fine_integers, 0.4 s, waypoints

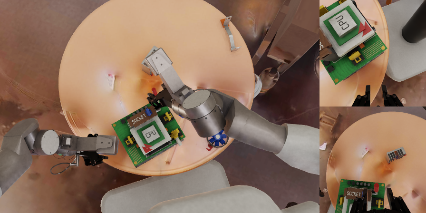R 393 -53 234, 50 25 -83, 32 -94 -9, 38. L 301 141 99, -18 -46 -87, -93 36 0, 21. Camera 113 32 1304, 22 -7 -97, -30 -95 0
39259,-5278,23431,-28076,-4221,-8321,3824,30076,14080,9929,15198,-22135,4057,2137

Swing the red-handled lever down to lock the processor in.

40524,-4514,21231,-28032,-4336,-8295,2522,30077,14072,9930,15216,-22118,4049,2173
